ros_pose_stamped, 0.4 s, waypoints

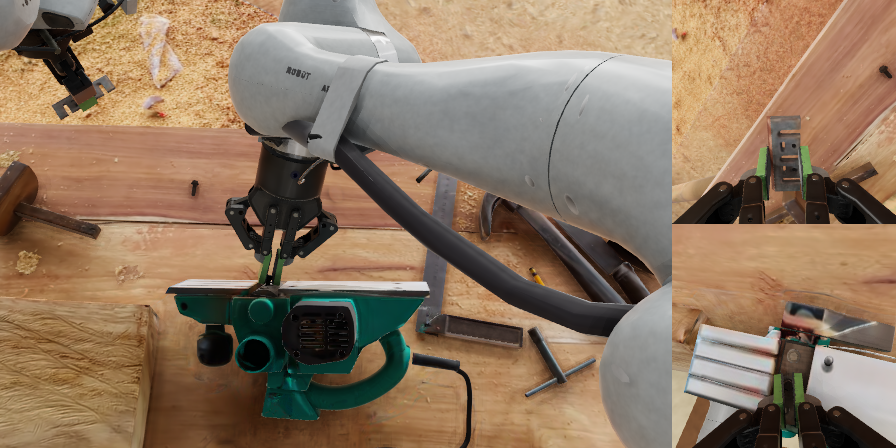R 451 70 100, -60 20 -78, -4 -98 -21, 10. L 684 336 120, 1 -4 -100, -78 -62 1, 29. Camera 174 -15 865, 41 1 -91, 4 -100 0
right_pose: {position: {x: 0.4511, y: 0.0703, z: 0.1001}, orientation: {x: -0.943, y: -0.015, z: 0.316, w: 0.109}}
right_gripper: {position: 0.0101}
left_pose: {position: {x: 0.6839, y: 0.3358, z: 0.1204}, orientation: {x: 0.900, y: -0.435, z: 0.014, w: 0.014}}
left_gripper: {position: 0.0286}

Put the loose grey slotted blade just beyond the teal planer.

right_pose: {position: {x: 0.4453, y: 0.0681, z: 0.1036}, orientation: {x: -0.920, y: -0.156, z: 0.277, w: 0.230}}
right_gripper: {position: 0.0002}
left_pose: {position: {x: 0.6434, y: 0.3110, z: 0.1366}, orientation: {x: 0.956, y: -0.292, z: -0.003, w: 0.000}}
left_gripper: {position: 0.0085}
